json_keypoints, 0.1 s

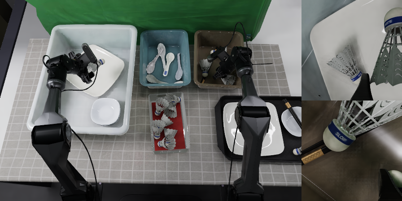R 533 -278 26, 16 12 -98, 62 -78 1, 18. L 498 313 139, 44 -15 -88, -78 -54 -30, 62. Camera -16 -5 1016, 38 5 -92, 2 -100 -4
{"right": {"points": [514.0, -292.6, 144.0, 521.4, -263.6, 26.3, 545.0, -293.1, 26.6]}, "left": {"points": [444.5, 330.7, 245.4, 465.9, 290.9, 127.1, 529.7, 335.3, 151.8]}}

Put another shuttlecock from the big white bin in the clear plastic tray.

{"right": {"points": [514.1, -292.4, 144.0, 521.8, -264.0, 26.3, 544.6, -292.3, 26.6]}, "left": {"points": [443.3, 329.4, 245.9, 466.4, 290.5, 128.0, 527.8, 333.7, 152.2]}}
